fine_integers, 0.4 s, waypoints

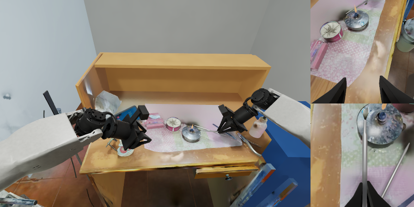R 624 -232 63, -1 58 -81, 100 6 3, 6. L 526 94 141, 34 -69 -64, -92 -39 -8, 44. Base. Camera 155 61 577, 79 0 -61, 0 -100 0
62363,-23159,6255,-18015,-19357,-6055,589,52643,9383,14149,20804,-14355,10340,4350,0,0,0

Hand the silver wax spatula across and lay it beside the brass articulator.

58477,-17075,9602,-18668,-19831,-6664,0,54486,6085,13140,18971,-16316,10246,4424,-1,2,-4
